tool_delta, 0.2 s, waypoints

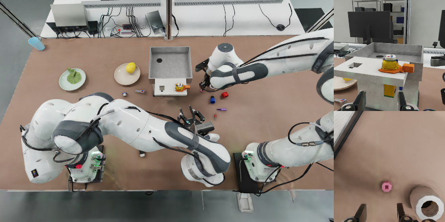R 260 851 495, -1 100 -2, 81 2 59, 41. L 91 667 259, -28 17 95, 96 0 28, 42. Camera 937, -1 94 35, 100 1 0

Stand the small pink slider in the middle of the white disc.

R509502513498501501501 L500500500500500500499
